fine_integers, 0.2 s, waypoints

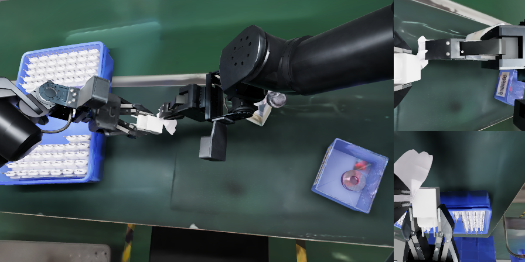R 363 -4 179, 0 87 -50, 0 50 87, 9. L 337 48 176, 1 -66 -75, -100 0 0, 36. Camera 160 -194 715, 28 20 -94, 5 -98 -19
36329,-431,17913,7,27208,15695,892,33721,4842,17647,18016,-17982,6895,3635

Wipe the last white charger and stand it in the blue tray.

36988,-225,18288,8,27103,15758,0,33547,4705,17667,17896,-18005,6879,0
